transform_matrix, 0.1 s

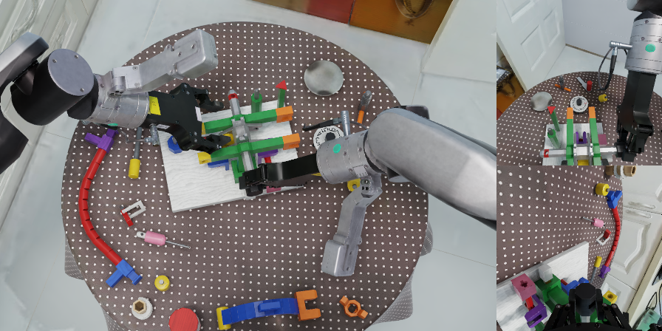R 418 2 125, -2 71 -70, -20 68 70, 24. L 482 63 187, 17 -68 -71, -97 -26 2, 44. Camera 123 -6 1075, 32 2 -95, 6 -100 0
right matrix: -0.980 -0.197 -0.023 0.418 -0.154 0.683 0.714 0.002 -0.125 0.703 -0.700 0.125; gripper: 0.024
left matrix: 0.194 -0.966 0.170 0.482 -0.684 -0.257 -0.683 0.063 0.703 0.016 -0.711 0.187; gripper: 0.044

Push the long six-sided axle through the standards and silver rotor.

right matrix: -0.980 -0.196 -0.022 0.426 -0.153 0.680 0.717 0.005 -0.126 0.706 -0.697 0.126; gripper: 0.000
left matrix: 0.193 -0.966 0.169 0.482 -0.684 -0.257 -0.683 0.062 0.703 0.016 -0.711 0.187; gripper: 0.045
